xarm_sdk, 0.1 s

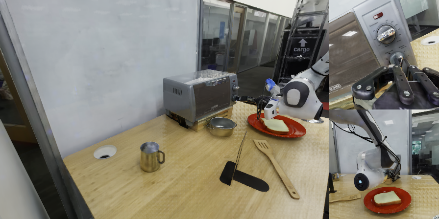R 691 -309 115, 99 -4 -12, -9 -90 -43, 14. Camera 299 564 444, 70 -58 -41, -64 -77 -1
arm.set_servo_cartesian([690.5, -309.4, 115.3, -105.5, -63.3, -78.6])
arm.set_gripper_position(131)

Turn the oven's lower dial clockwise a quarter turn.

arm.set_servo_cartesian([692.4, -308.2, 115.1, -105.2, -63.2, -78.6])
arm.set_gripper_position(4)
